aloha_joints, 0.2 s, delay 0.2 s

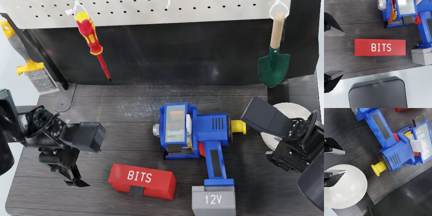R joints -32 -45 56 -84 -13 36 31, 506 -252 93, 37 30 -88, 86 -47 20, 31. L joints -53 40 -83 -93 4 38 -55, 435 140 120, -3 -25 -97, -100 9 1, 66. Camera 154 -200 856, 49 23 -84, 12 -97 -19
[-0.921, 0.701, -1.451, -1.616, 0.074, 0.666, -0.960, 0.62, -0.564, -0.790, 0.977, -1.462, -0.231, 0.629, 0.540, 0.29]

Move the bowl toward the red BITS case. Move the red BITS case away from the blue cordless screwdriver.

[-0.909, 0.613, -1.460, -1.553, 0.068, 0.692, -0.940, 0.62, -0.559, -0.792, 0.968, -1.438, -0.231, 0.614, 0.525, 0.28]
